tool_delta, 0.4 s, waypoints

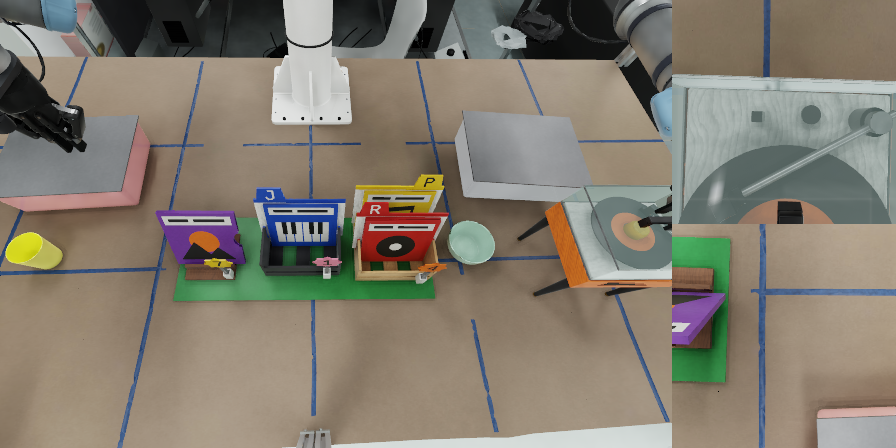R -485 499 391, 0 100 0, -100 0 -5, 21. L 647 501 257, 0 100 1, 2 1 -100, 32. Camera 801, 4 91 42, 100 -4 0

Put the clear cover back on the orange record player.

R500500500500500501499 L500489451499500500499
